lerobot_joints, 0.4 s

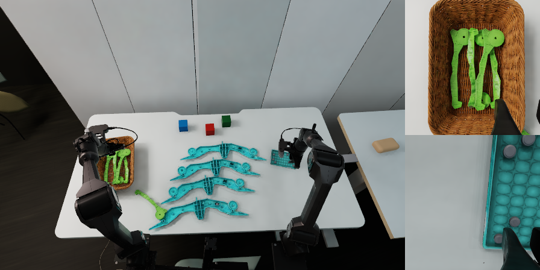R joints -20 121 -79 -1 50 -92, 379 -422 42, 0 0 -100, 97 -25 0, 20. L joints 24 94 -75 -10 54 21, 371 437 233, 35 4 -93, 10 -99 -1, 31. Camera -147 49 1095, 56 -2 -83, -6 -100 -2
{"right_j1.pos": -19.8, "right_j2.pos": 121.1, "right_j3.pos": -78.7, "right_j4.pos": -0.7, "right_j5.pos": 49.6, "right_j6.pos": -92.1, "right_grip.pos": 20, "left_j1.pos": 24.1, "left_j2.pos": 94.1, "left_j3.pos": -74.7, "left_j4.pos": -9.9, "left_j5.pos": 54.0, "left_j6.pos": 21.1, "left_grip.pos": 31}

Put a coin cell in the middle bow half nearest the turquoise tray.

{"right_j1.pos": -19.3, "right_j2.pos": 122.5, "right_j3.pos": -77.8, "right_j4.pos": -1.3, "right_j5.pos": 47.2, "right_j6.pos": -91.2, "right_grip.pos": 20, "left_j1.pos": 24.1, "left_j2.pos": 94.1, "left_j3.pos": -74.7, "left_j4.pos": -10.0, "left_j5.pos": 54.0, "left_j6.pos": 21.1, "left_grip.pos": 32}
